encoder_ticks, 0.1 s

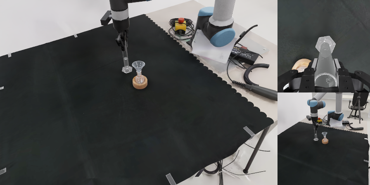R joints -198 -83 109 -116 -90 25, 520 -24 183, 0 0 -100, -68 -74 1, 23. Camera 798 709 720, -28 -59 -76, -88 47 -5
-199,1106,3292,725,1023,2333,23

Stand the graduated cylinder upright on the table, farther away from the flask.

-247,1080,3328,710,1023,2286,0
